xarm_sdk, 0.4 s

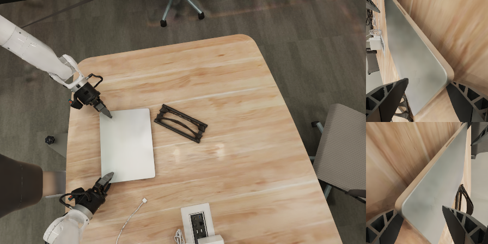R 280 -19 40, 46 66 -60, 35 49 80, 54. L 285 263 40, 48 -64 -60, -35 49 -80, 54. Camera 566 -44 971, 4 24 -97, 99 -14 1
right.set_servo_cartesian([279.8, -18.6, 39.7, 126.8, -0.5, 145.0])
right.set_gripper_position(562)
left.set_servo_cartesian([284.9, 262.9, 39.8, -126.8, 0.5, -143.5])
left.set_gripper_position(559)

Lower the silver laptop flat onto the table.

right.set_servo_cartesian([275.7, -25.5, 34.4, 130.0, -0.5, 143.8])
right.set_gripper_position(611)
left.set_servo_cartesian([273.2, 262.0, 33.5, -130.2, -0.5, -143.1])
left.set_gripper_position(603)
